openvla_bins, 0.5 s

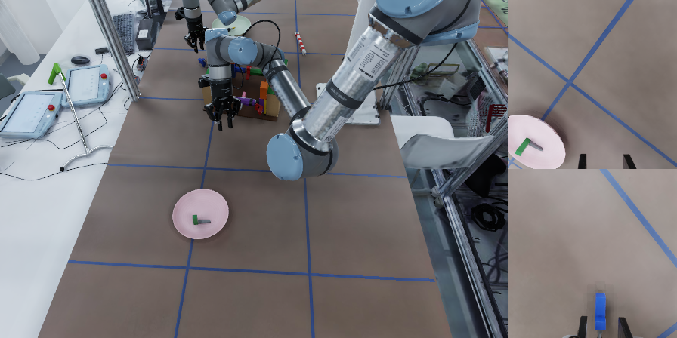R -275 -604 1571, 0 58 82, 69 -59 42, 34. L -105 -157 1143, 4 88 48, 81 -31 50, 40. Camera 1026, 0 -58 -82

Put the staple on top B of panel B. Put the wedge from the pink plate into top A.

128 128 128 128 128 128 100 120 147 120 123 136 131 117
